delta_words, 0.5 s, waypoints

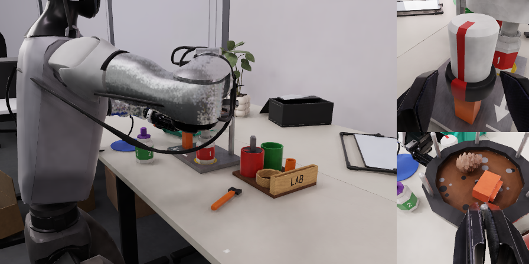R 19 166 742, -2 50 86, 100 0 2, 5. L -35 252 900, 85 25 -46, -48 0 -88, 56. Camera 327, 0 29 96, 100 0 0

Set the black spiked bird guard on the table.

R right 14 up 46 near 7 tipaway 0 close 5 L left 33 up 31 away 19 tipaway 0 open 1
